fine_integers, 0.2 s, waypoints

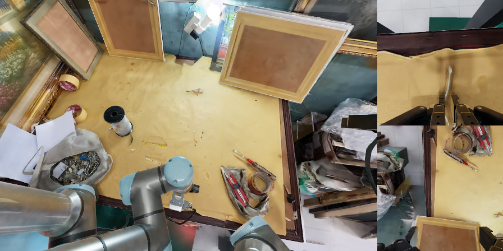R 375 -365 431, 48 0 -88, 2 100 1, 88. L 252 41 20, -1 1 -100, 12 99 0, 13. Camera 153 6 776, 46 5 -89, 11 -99 0
37544,-36493,43059,315,26392,79,8759,25208,4102,1962,-1808,-31309,-82,1288

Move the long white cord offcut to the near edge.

37545,-36492,43062,315,26391,79,8760,25170,4083,1721,-1791,-31307,-80,3173
